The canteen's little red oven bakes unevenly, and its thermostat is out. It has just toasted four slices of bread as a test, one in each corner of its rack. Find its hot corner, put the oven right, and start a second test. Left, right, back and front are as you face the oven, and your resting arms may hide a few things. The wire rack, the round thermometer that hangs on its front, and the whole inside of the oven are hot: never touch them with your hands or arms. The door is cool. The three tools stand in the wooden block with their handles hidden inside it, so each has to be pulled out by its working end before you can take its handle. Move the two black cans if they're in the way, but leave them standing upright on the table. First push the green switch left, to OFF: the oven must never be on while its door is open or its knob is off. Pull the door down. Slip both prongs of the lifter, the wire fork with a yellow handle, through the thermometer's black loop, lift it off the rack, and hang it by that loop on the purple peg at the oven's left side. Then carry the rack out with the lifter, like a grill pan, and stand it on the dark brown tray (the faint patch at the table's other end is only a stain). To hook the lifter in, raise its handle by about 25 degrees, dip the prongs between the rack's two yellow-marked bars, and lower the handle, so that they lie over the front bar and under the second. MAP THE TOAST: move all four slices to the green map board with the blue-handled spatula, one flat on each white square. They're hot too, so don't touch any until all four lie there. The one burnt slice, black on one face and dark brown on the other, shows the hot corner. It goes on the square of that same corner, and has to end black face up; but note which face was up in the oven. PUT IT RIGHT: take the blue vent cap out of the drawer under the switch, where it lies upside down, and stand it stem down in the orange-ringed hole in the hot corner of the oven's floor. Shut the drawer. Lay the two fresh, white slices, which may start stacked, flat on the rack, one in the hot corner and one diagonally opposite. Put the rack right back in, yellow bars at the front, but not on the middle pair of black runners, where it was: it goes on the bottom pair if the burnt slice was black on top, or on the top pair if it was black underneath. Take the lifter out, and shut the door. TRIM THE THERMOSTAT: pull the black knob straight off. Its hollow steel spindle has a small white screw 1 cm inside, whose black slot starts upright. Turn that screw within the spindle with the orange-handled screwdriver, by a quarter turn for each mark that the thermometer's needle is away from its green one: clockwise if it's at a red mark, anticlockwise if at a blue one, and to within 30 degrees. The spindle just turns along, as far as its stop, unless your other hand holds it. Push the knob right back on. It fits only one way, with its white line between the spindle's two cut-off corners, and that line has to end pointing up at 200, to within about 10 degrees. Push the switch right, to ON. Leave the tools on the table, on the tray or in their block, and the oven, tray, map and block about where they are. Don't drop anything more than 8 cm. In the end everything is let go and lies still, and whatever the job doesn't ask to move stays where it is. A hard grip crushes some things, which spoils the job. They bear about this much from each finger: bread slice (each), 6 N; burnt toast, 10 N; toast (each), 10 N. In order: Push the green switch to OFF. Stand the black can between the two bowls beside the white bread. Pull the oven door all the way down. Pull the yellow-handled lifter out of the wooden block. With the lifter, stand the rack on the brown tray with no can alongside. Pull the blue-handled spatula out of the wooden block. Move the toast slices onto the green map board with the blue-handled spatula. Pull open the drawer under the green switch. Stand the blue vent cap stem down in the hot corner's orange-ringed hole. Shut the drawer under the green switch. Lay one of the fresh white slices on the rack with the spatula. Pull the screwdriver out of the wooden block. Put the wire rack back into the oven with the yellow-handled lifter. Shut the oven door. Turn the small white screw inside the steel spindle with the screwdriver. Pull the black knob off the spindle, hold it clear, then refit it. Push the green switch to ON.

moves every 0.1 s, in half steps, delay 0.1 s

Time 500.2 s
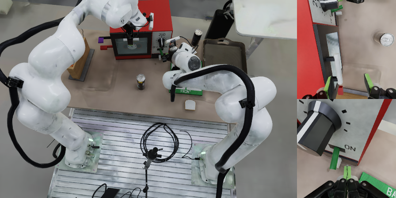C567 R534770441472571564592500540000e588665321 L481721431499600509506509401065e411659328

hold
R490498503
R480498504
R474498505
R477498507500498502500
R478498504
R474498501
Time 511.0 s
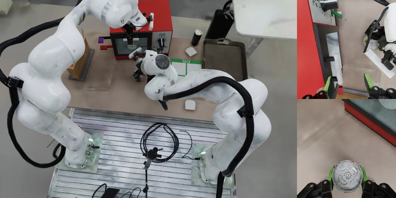C567 R489771410466587536572500569053e584664314 L481721431499600509506509401065e411659328

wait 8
R518478496
R533458490
R549438485
R548438483
R547444487
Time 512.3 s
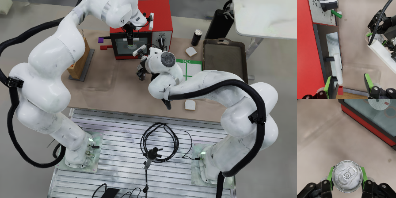C567 R497761408466587536572500569053e590661309 L481721431499600509506509401065e411659328

R527468493
R533472506500504500490
R542472517500506500490
R561458525500508500490
R563460525500510500490
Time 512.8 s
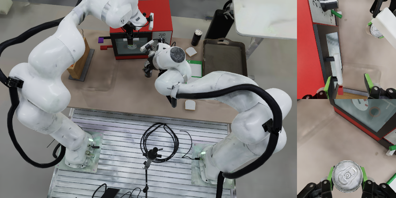C567 R508752411468587537575500566053e598659303 L481721431499600509506509401065e411659328

R557474528500510500490
R558482536500510500490
R536486520
R536486520500506500490
R543488527500510500490
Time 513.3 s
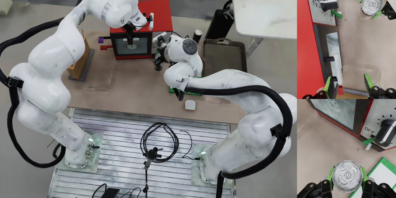C567 R520748417470587539580500560053e602658300 L481721431499600509506509401065e411659328

R565486543502514500490
R539488524502508500490
R528494521500508500490 L500512502
R540498532500510500490 L500524504
R564496551500514500490 L501532506
